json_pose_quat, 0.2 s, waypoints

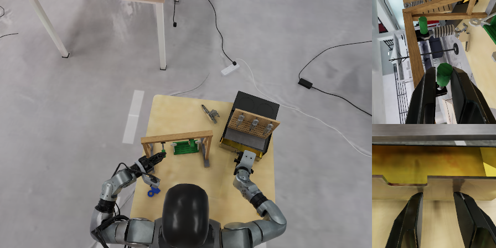R 341 -251 30, 79 -26 -56, -31 -95 0, 29. L 269 107 207, 63 -75 -22, -3 26 -97, 14. Camera 9 22 1073, 42 1 -91, 7 -100 2
{"right": {"position": [0.341, -0.251, 0.030], "rotation": [0.075, 0.873, -0.139, 0.462], "gripper": 0.029}, "left": {"position": [0.269, 0.107, 0.207], "rotation": [0.255, -0.215, 0.751, -0.571], "gripper": 0.014}}

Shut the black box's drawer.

{"right": {"position": [0.351, -0.256, 0.037], "rotation": [0.074, 0.868, -0.149, 0.469]}, "left": {"rotation": [0.255, -0.215, 0.750, -0.571], "gripper": 0.000}}
